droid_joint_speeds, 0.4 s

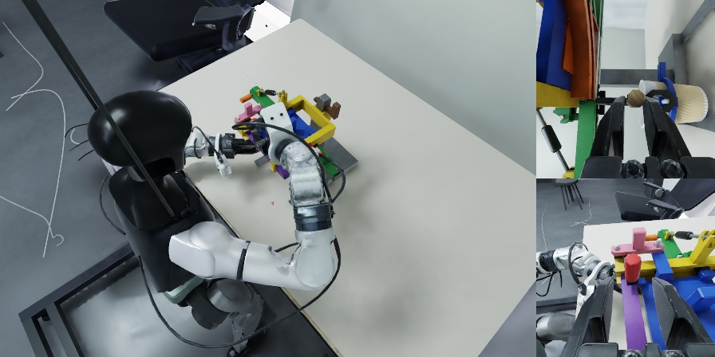R joints -79 -67 30 -19 88 51 27, 257 7 262, 18 90 -39, 98 -19 1, 32. L joints -6 26 5 -15 58 -39 -11, 292 67 112, 74 -67 1, 1 0 -100, 15. Camera -35 -357 824, 34 40 -85, 76 -65 0

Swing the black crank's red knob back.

[0.00, 0.00, 0.00, 0.00, 0.00, 0.00, 0.00, 0.63, -0.01, -0.17, -0.15, -0.11, 0.14, 0.11, -0.08, 0.88]
